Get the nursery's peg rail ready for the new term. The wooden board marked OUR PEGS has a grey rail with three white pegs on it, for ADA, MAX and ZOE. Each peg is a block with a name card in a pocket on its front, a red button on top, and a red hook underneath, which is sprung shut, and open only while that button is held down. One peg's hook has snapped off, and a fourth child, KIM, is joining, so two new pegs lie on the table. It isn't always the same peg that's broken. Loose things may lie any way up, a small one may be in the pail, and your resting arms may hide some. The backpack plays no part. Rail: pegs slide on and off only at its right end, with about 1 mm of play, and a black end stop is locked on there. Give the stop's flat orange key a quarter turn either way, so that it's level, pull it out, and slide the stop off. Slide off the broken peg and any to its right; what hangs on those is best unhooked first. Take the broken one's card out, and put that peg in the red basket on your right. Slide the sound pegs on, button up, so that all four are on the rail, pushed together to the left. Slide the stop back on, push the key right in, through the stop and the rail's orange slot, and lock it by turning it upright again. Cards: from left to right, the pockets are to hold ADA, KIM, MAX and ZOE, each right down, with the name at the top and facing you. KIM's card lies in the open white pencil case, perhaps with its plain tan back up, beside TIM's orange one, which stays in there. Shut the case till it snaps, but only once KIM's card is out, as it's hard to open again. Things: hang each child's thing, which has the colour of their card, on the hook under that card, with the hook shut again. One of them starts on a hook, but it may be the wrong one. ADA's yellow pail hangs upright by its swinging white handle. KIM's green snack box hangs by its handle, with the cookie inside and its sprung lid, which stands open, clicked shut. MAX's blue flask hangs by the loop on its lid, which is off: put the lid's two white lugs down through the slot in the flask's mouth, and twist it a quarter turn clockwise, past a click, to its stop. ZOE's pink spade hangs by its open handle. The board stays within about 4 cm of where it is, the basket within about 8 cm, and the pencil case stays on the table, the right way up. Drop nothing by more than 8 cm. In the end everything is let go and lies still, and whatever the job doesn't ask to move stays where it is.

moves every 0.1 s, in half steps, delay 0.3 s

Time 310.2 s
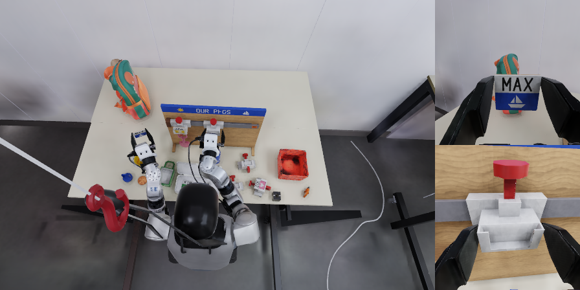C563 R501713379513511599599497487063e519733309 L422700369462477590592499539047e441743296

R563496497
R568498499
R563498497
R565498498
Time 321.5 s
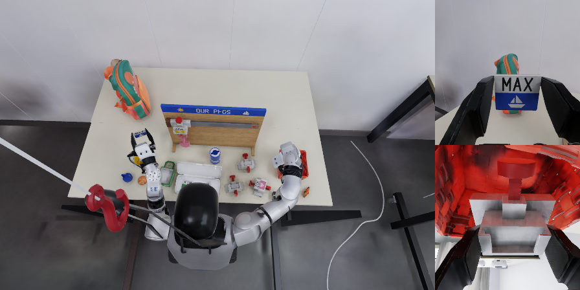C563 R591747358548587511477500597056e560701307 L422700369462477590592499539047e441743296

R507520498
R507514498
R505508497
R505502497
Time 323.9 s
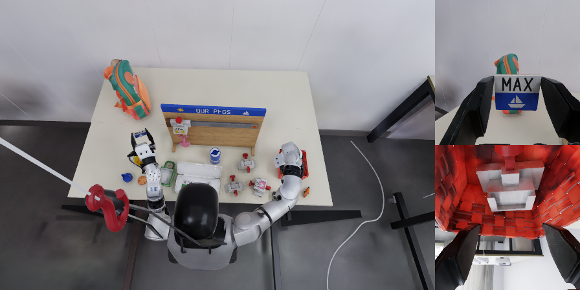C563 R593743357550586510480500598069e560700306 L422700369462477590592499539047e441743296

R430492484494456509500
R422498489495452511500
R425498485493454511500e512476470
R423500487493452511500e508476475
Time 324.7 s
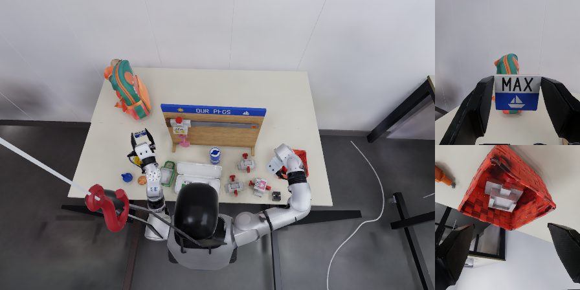C563 R574733351537590522440506580079e566691296 L422700369462477590592499539047e441743296

R429514478485456511500
R430514476485458511500
R428514475483458510500
R423514476483458510500
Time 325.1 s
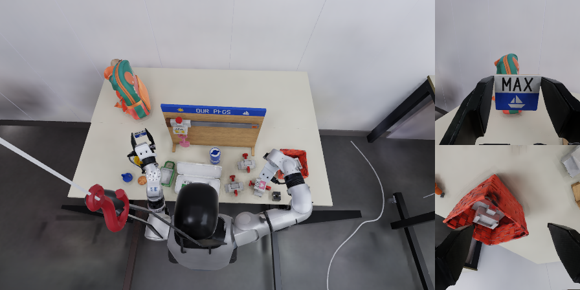C563 R562736347527594523421508561079e566690295 L422700369462477590592499539047e441743296

R423514476481458510500
R426514475481458510500e488494524
R426516475479460511500e484492529
R429520470475460510500
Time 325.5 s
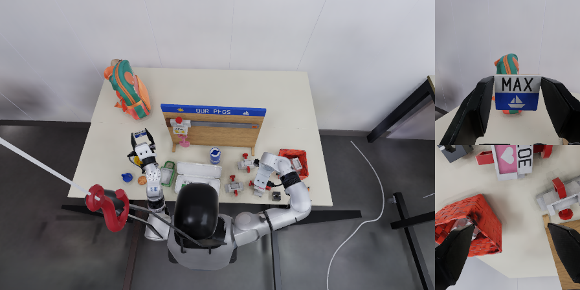C563 R550738343517597518408509539079e565691297 L422700369462477590592499539047e441743296

R426534465468462511500
R428528467473464510500
R432524475475468510500
R442520477477472509500e470496538
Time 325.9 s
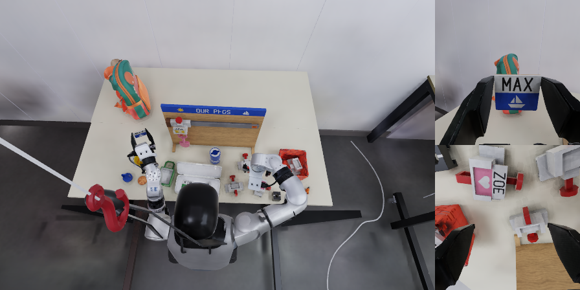C563 R538742338509599508401508514079e562691303 L422700369462477590592499539047e441743296

R451516481480478507500e471490534
R472510487487488503500
R477514484486492505500
R476510490488492505500
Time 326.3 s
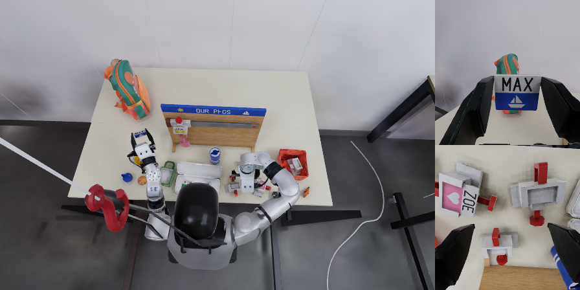C563 R527745335505600498400505495079e558692309 L422700369462477590592499539047e441743296

R469508490488490505500
R475508492491492504500e482490516
R479506493493492504500e482486514
R481506493493494504500
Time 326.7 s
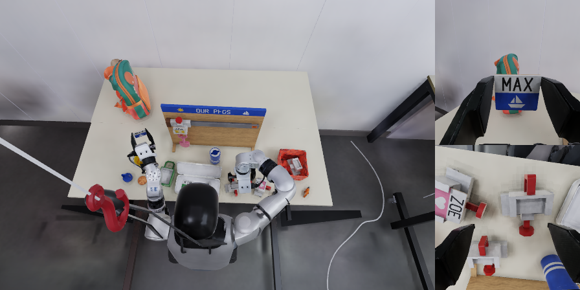C563 R524748333505599491401504489079e555692312 L422700369462477590592499539047e441743296

R482510489491494502500
R481508493493494502500
R484502496495496503500
R488500497495498503500
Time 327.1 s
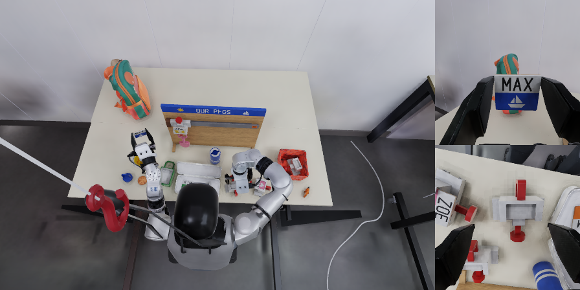C563 R522749332504599487401503486079e553691314 L422700369462477590592499539047e441743296

R490498498
R490498498
R492498498
R492498498
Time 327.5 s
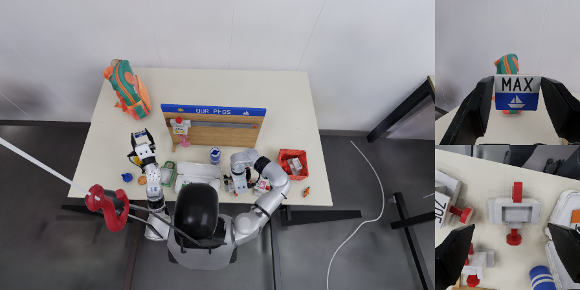C563 R520750331505599485401502484079e552691315 L422700369462477590592499539047e441743296

R494498500
R496498501
hold
hold
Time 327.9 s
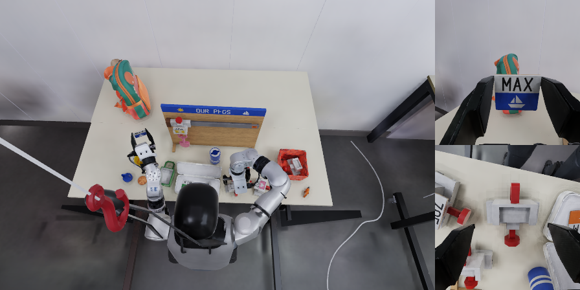C563 R520750331504599484401501483079e551691315 L422700369462477590592499539047e441743296

hold
R497516497
R498530493
R500536494
R499530496504498501500
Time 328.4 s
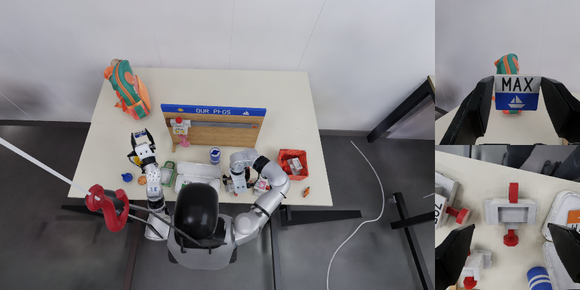C563 R519750331503599484401501483079e551692315 L422700369462477590592499539047e441743296

R499524496
R501522496
R502520499
R502520499
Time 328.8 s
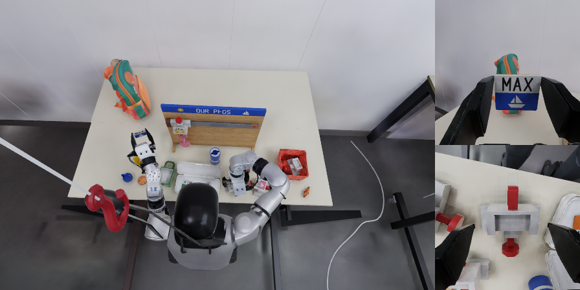C563 R519755330503599484401500484079e551695316 L422700369462477590592499539047e441743296

R500518498
R500518498
R500512498
R500508498
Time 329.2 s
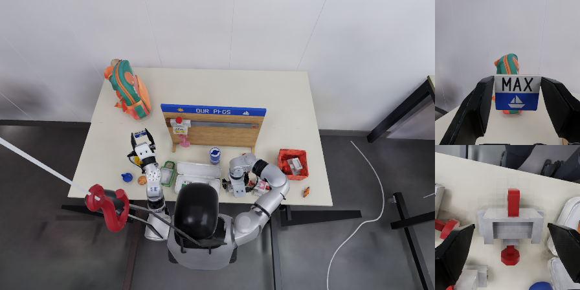C563 R519758329503599485401500484079e552696315 L422700369462477590592499539047e441743296

R502504499500500500460
R502504499500500500460
R502502499500500500460
R502502499500498498460
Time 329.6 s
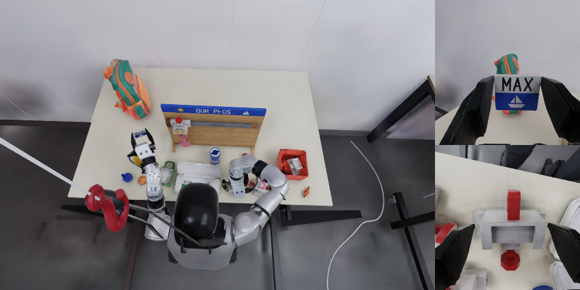C563 R519760329503599485401500484066e552697315 L422700369462477590592499539047e441743296

R502502500500500498460
R502502500500500498460
hold
hold
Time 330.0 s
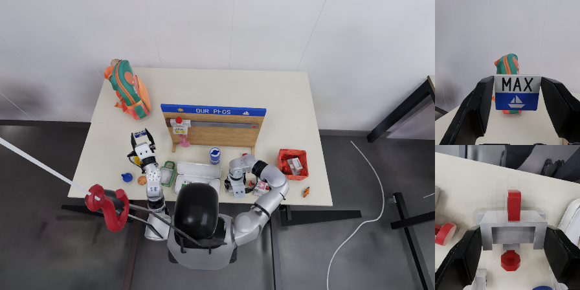C563 R519760329502599485401500484056e552696315 L422700369462477590592499539047e441743296

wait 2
R508462500502500500490
R515424500506500501490
R540408504518502502490
R561418505530502503490
R574430517540502504490
R568434525547498504490
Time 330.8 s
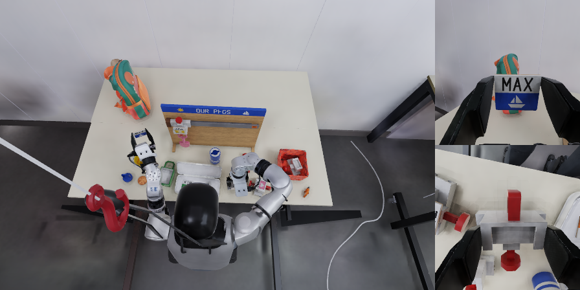C563 R523750330503600491401502486056e556692311 L422700369462477590592499539047e441743296

R562438530547498504490
R558440533547498502490
R550446539547498502490
R545450542547500502490
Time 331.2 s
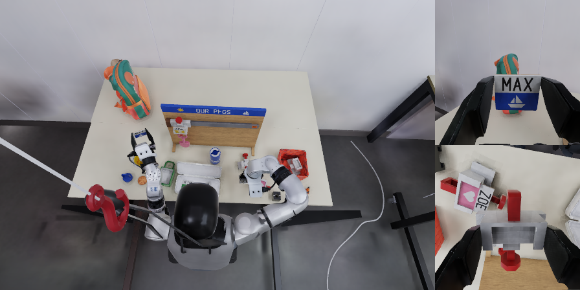C563 R535740333502599512401503489056e563686299 L422700369462477590592499539047e441743296

R542454548548502500490
R539454549548502500490
R536456553549502502490
R540454553549504502490
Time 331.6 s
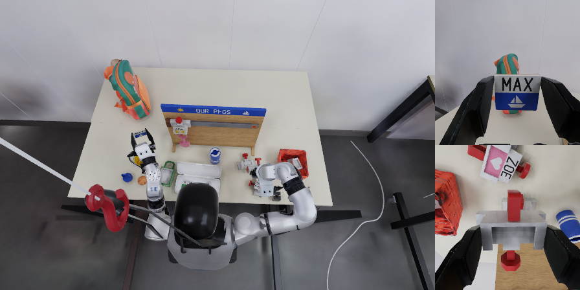C563 R545731340500591542401504491056e567683286 L422700369462477590592499539047e441743296

R538454553549504502490
R538454553549504500490
R534458552549506500490
R531460555549506500490
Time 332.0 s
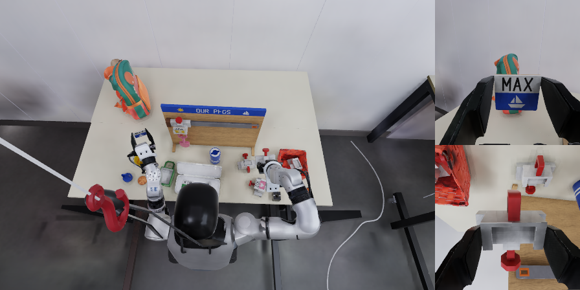C563 R550725347499578562400504493056e567682280 L422700369462477590592499539047e441743296

R522464559549504502490
R517466562551506503490
R511470561549506502490
R505474555543504501490
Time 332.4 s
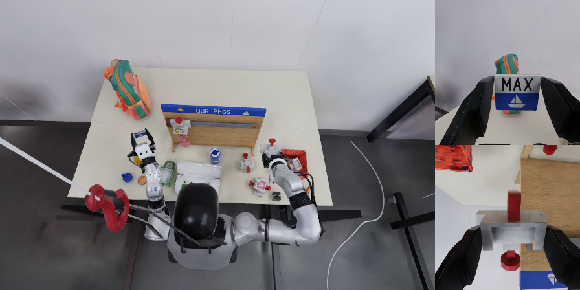C563 R555718357500555583400503497056e567682276 L422700369462477590592499539047e441743296

R505476545537504501490
R507478537529506499490
R509480531525506500490
R508482527521506499490
